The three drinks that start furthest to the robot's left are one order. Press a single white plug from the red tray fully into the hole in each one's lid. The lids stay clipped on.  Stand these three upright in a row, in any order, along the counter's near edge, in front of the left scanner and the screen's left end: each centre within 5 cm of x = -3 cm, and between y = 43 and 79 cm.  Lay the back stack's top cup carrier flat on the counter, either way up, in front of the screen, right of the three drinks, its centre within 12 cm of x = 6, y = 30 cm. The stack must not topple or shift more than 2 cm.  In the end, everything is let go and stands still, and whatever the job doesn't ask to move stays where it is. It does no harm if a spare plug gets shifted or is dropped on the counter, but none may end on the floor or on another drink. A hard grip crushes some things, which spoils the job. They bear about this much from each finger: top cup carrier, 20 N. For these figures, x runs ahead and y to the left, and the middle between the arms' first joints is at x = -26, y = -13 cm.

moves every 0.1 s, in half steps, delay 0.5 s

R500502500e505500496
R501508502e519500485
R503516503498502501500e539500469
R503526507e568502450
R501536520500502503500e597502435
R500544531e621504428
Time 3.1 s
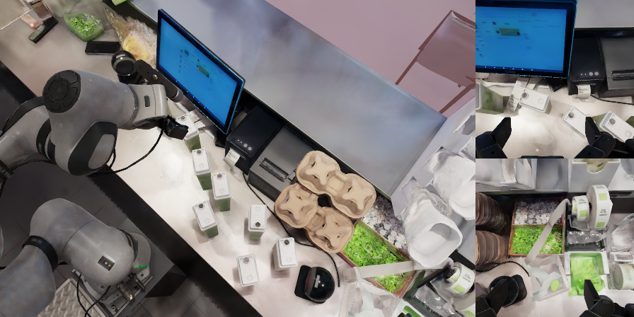C568 R597684230531588535573501432089e488637126 L462686352531588536574501433089e380635226

R498552545501500502500e640504431
R496558555e651506439
R492564566e659506451
R487566573504498499500e659506467
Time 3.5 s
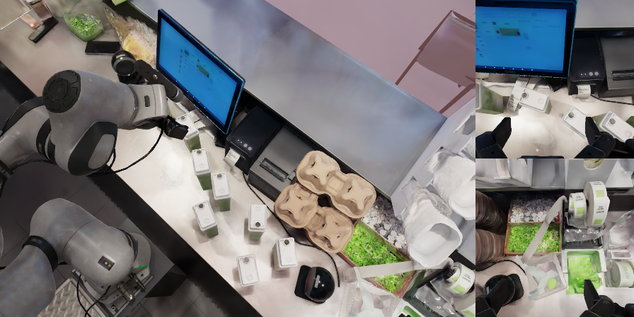C568 R598687229532589533572499431089e492637123 L462686352531588536574501433089e380635226

R482564573506496498500e653506482
R477560573506496498500e639506493
R476554566507496499500e621504503
R478542556507498499500e596502510
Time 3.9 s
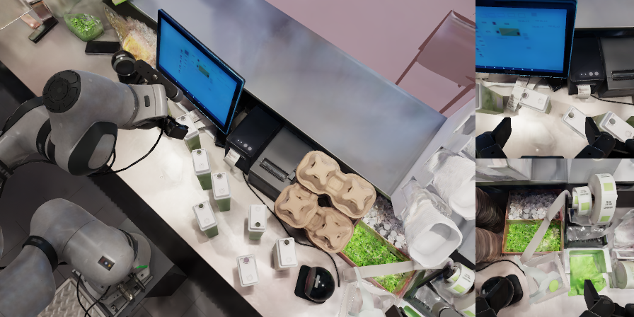C568 R598695234532589531572498431089e510638113 L462686352531588536574501433089e380635226

R487530541506498501500e566500511
R496516527e539496510
R501506517
R504502512
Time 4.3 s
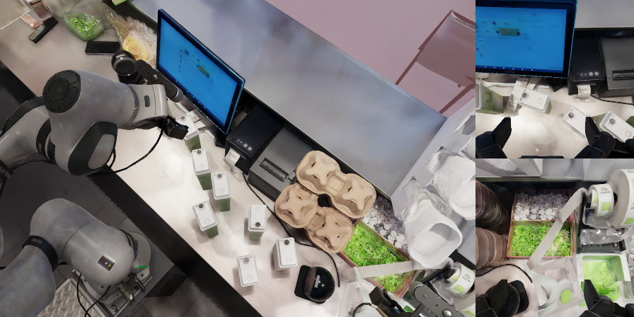C568 R594706244532589533574498433089e533640109 L462686352531588536574501433089e380635226

R506500511
R506500511
R506500511
R505502509
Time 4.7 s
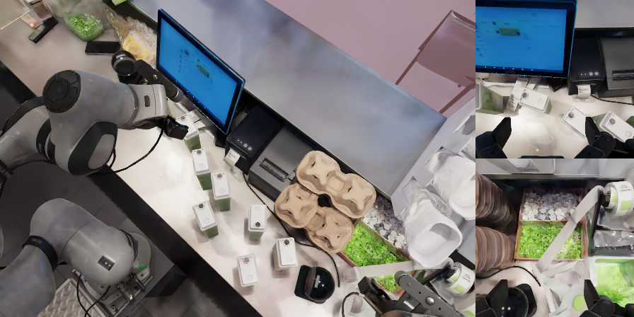C568 R592709248531588535575500434089e542641109 L462686352531588536574501433089e380635226

R503502507
R502502506
R503500503
R504498502
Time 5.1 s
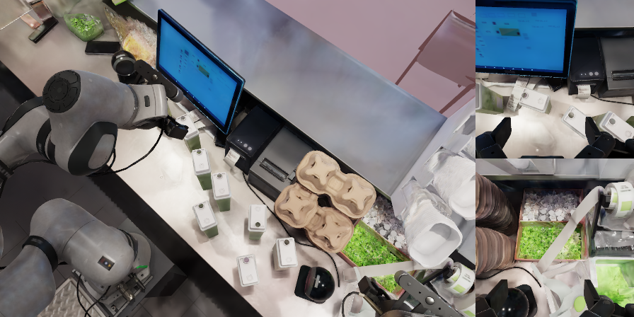C568 R592709248532588536575500433089e542641109 L462686352531588536574501433089e380635226

R503496500
hold
hold
hold
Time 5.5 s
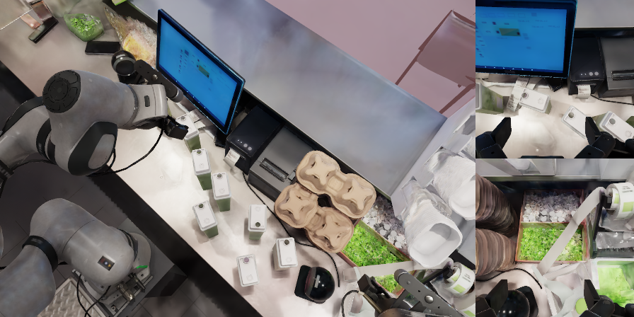C568 R592710249532588536574500433089e543641110 L462686352531588536574501433089e380635226

hold
R500502500500500500460 L498500501500500500482
R500504503502500499460 L498502501500500500482
R502510509502500499460 L495506507498500501484
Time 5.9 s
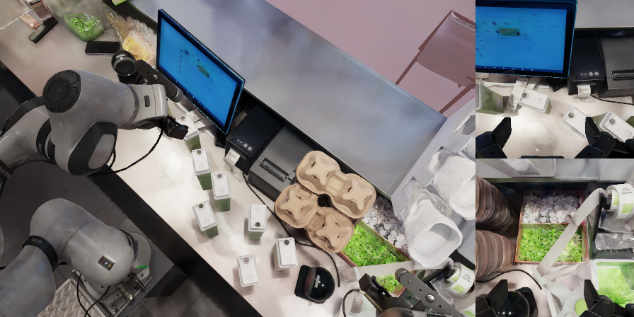C568 R593709249532588536574500433089e543640110 L462686352531588536574501433089e380635226

R503516516502500499460 L493508513497498503494
R506528526502500499460 L486514524495498504500
R508534535502500496469 L481518534494496505500
R514544546502500496479e537444562 L474522547492496506500
R519550552502502496488e541434580 L468526559489496509500
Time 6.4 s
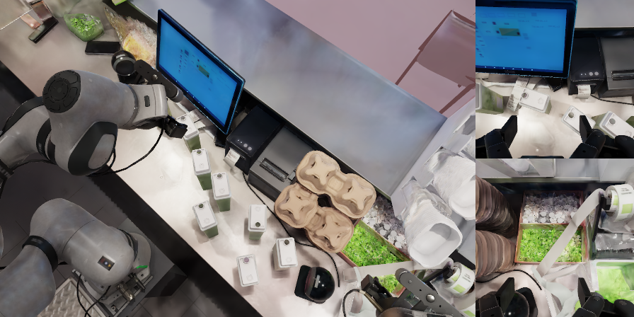C568 R593709250532587536574500433067e543639111 L462686352531588536575501433070e381634226

R525558560503502495500 L461534573488496510500
R531562567503502495500 L457538584484494513500
R541570570505500493500 L451546596483492514500
R548576572504500492500 L448552604481492518500
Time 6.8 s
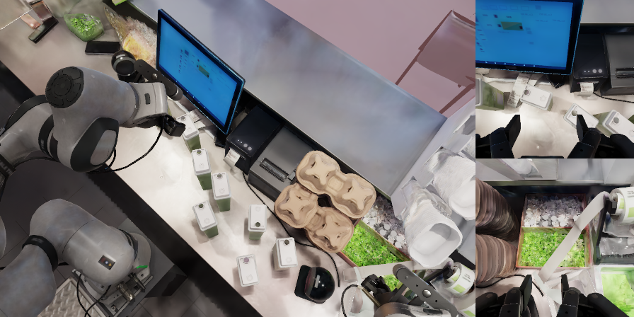C568 R594712253533586538575501433034e545636114 L460689354529590534576500435070e383632227

R555580568504502489500 L442558613479492519500
R558582566504502489500 L439562619478492520500
R559580563502502490500 L439564621478492520500
R557576562501500492500 L440564620478492520500
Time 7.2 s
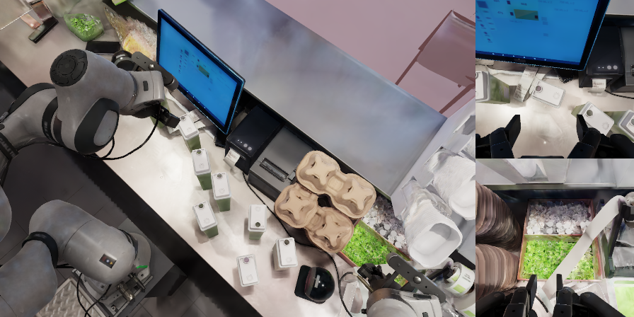C568 R596720261535584542575502434027e552628126 L454695362524593528578498437070e388624235

R555568561501500492500 L444558612479492519500
R549560561502502493500 L446554605481492518500
R540558555 L450546591483494517500
R532562546 L456538579481496515500
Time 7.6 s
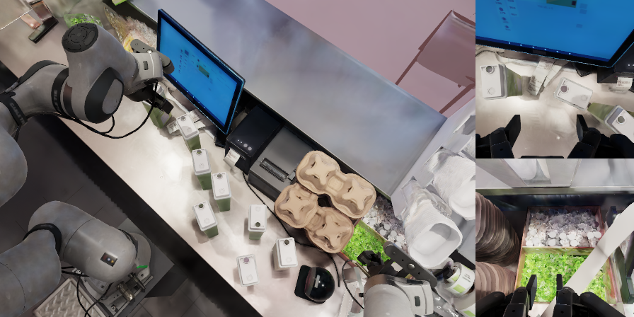C568 R603733272538580546575503434027e559617152 L445704377515597518582498442070e398613254

R522564536502502506500 L462530564484496513500
R514566533503502507500 L470524555486498511500
R510562528501502507500 L477516542488498507500
R506556526501500507500 L482510532491500505500
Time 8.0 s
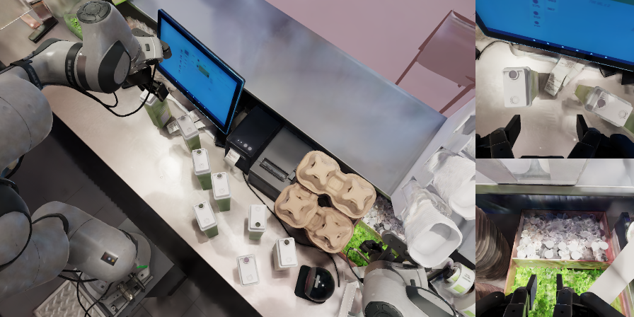C568 R609742279542579546575498434027e565616170 L438712389508599510585499447070e406608272

R503548523 L488504520493500503500
R502542519 L493500513
R503534513 L497496505
R499530508 L498494501
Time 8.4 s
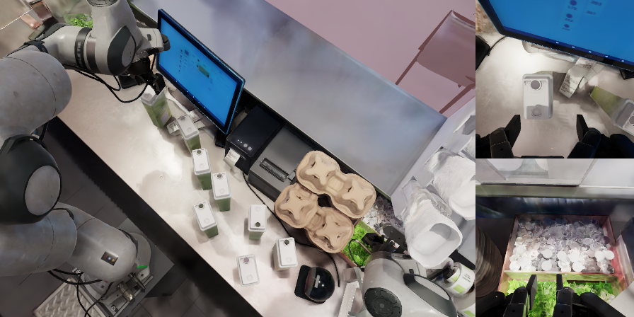C568 R614748285543578546574498433027e576622173 L432718398502600504586500449070e413608285

R498524504 L499492498
R496520501 L499492498
R497518500 L499494498
R496518498 L500494500
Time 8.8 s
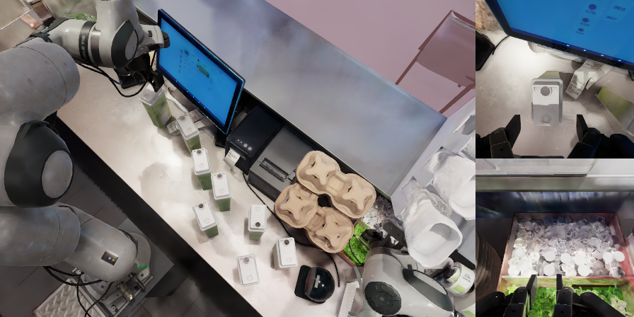C568 R615753288542578546574500433027e583628173 L431720402499600501587501450070e415609291

R497518497
R496516498
R496512498
R496508498
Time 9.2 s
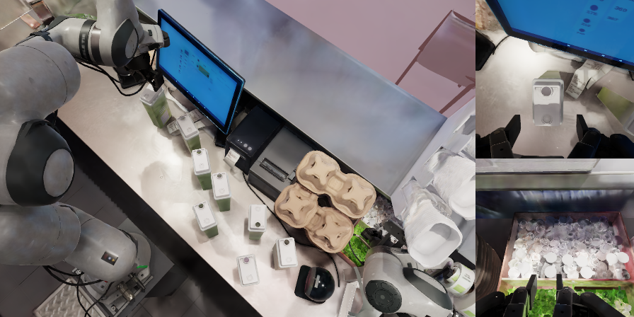C568 R616754289541578547574501433027e585630173 L430720402499600501586501450070e415609291

hold
hold
R502496499
R503496497
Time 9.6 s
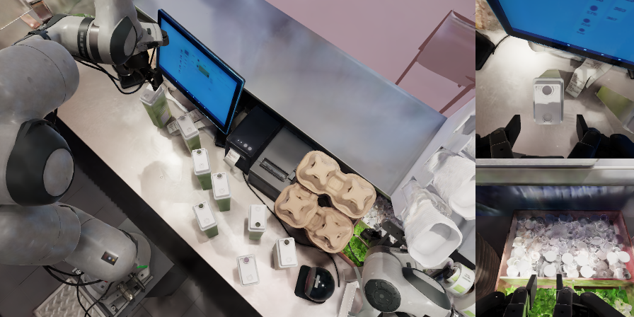C568 R616756289541579546574500433027e586631172 L430719402500600500586500449070e415609291

R503496497
R503496497
R502496499
R502496499
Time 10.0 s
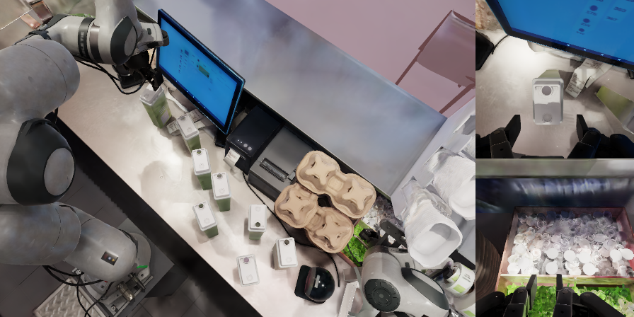C568 R615757289541579546575500433027e588632172 L430719402500600500586500449070e415609291

R500496497
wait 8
R496502498
R496502498
R497502497
hold
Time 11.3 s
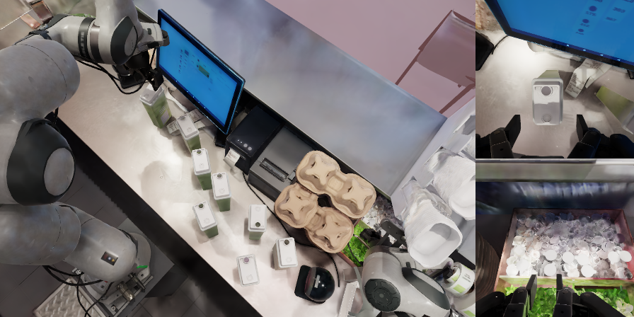C568 R616756289541579546575500434027e587632172 L430719402500600500586500449070e415609291

hold
hold
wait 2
R501500504 L500504500
R502502506 L498508501
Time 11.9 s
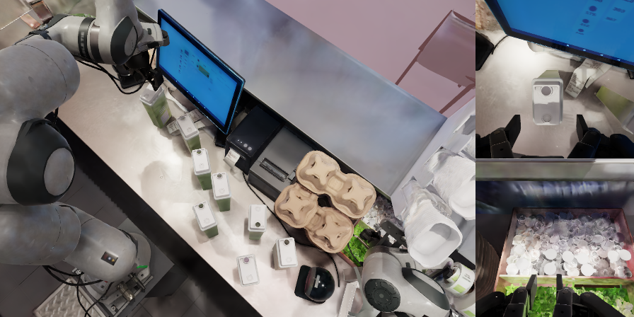C568 R615756288541579546574500433027e587632172 L430719402500600500586500449070e415609292

R509504511 L498518504
R513506516 L495528507
R522508524 L496542508
R528512531 L496554511
R532522536 L498568510
R530532540 L498578507
R523542535 L498576504
R517550530 L498572501
R512548524 L498560501
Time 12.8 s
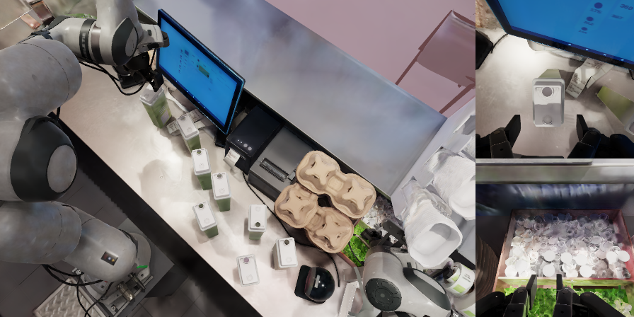C568 R617756289541579545574500433027e587632172 L430722402499600499587500450070e416609293

R509546521 L498550501
R508538519 L498536501
R509532518 L497526500
R508526517 L497518500
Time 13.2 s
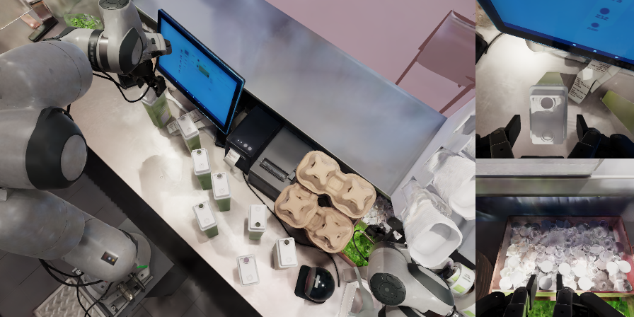C568 R620758292542579545574500432027e590635174 L430732403499600499587500450070e419611298

R508522517 L499512498
R508520517 L499510498
R510520515 L499510498
R507518515 L499510498
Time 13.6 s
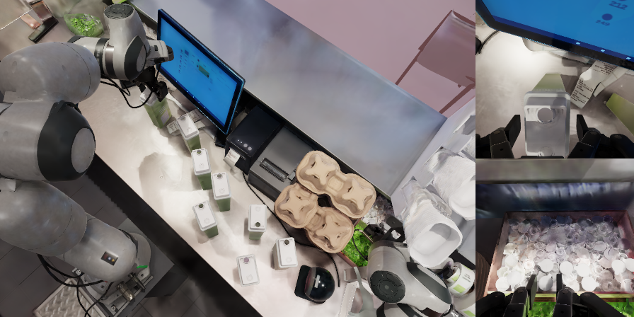C568 R620761292540579545574501432027e593638174 L430738404499600499587500450070e420612301

R503514510 L497508497
R502508506 L497506497
hold
hold
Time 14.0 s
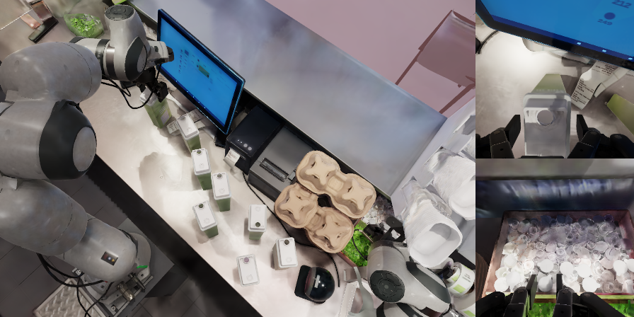C568 R621762293541579545574500433027e594640174 L430738404499600499587500450070e420612302

R500496497
R500494497
R499494496
R499494496
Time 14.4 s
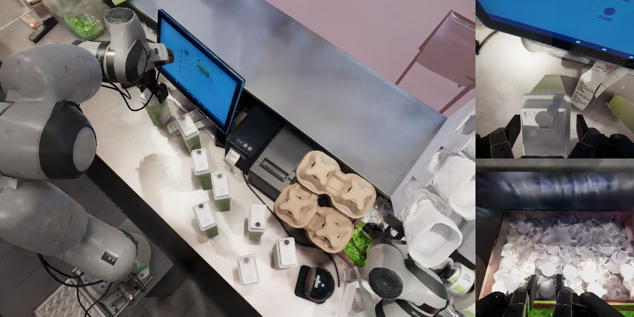C568 R621764295540579546575500433027e596642175 L430740403499600500586500449070e420612302

R499494496
R499494496
R499494496
R499494496
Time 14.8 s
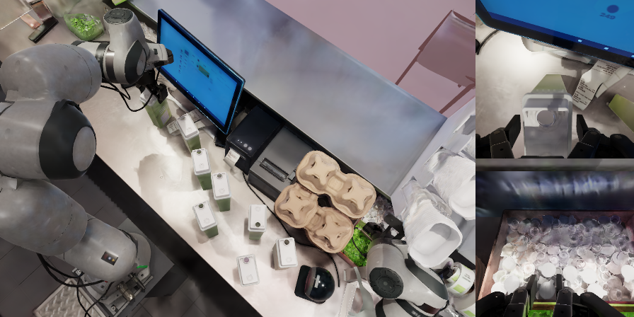C568 R621764295540579546575500433027e596643175 L429740403500600500586500449070e420612302

R499494496
R499496496
R497498497
R496500495
R496500495
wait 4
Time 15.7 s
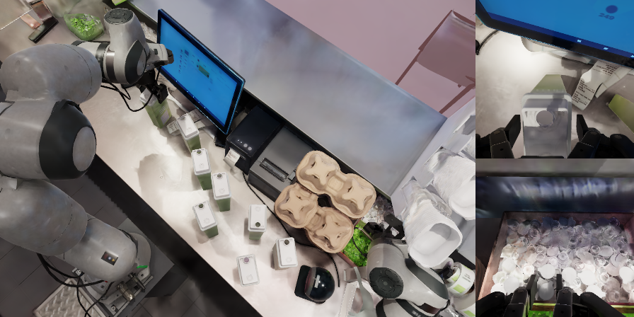C568 R622764295541579546575500434027e596642175 L430740403500600500586500449070e420612302

hold
R500500503500502500473 L500500500500500500460
R500500503500502500473 L500500500500500500460
R500500503500502500476 L500500500500500500460
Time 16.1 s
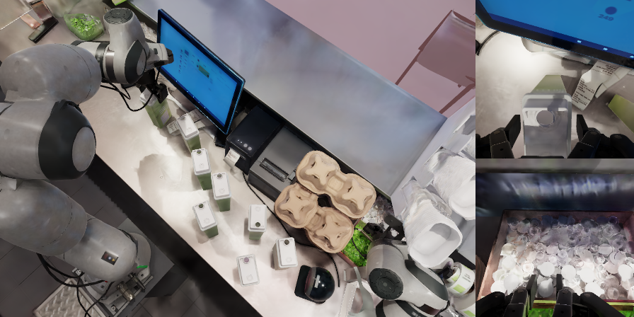C568 R621764294541579546575500434027e595642175 L430739403500600500586500449070e420612302

R500502500500502500483 L500500500500500500460
R500502500500502500483 L500500500500500500460
R500502500500502500483 L500500500500500500460
L500500500500500500460
